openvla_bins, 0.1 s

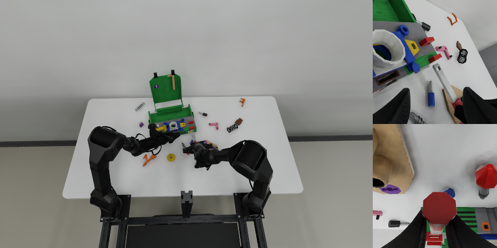R 49 109 1020, -12 -16 98, -98 16 -9, 18. L -61 54 1006, 78 -25 57, 58 -5 -81, 49. Camera 991, 1 -50 -87

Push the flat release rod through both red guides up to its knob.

129 127 128 128 127 129 0 128 128 128 128 128 128 126
